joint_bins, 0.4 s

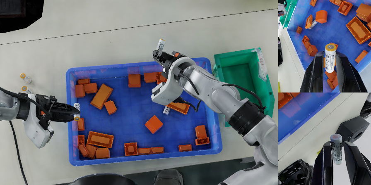R joints -71 -74 64 -7 -30 -12 31, 375 -118 133, 66 39 -64, 16 76 63, 14. L joints -61 68 -63 24 -26 -66 -60, 248 93 123, -9 -82 -56, -48 53 -70, 14. Camera 75 -42 932, 26 -2 -97, -9 -100 0

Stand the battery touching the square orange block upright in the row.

129 153 133 115 88 142 116 0 154 139 118 153 59 119 103 0
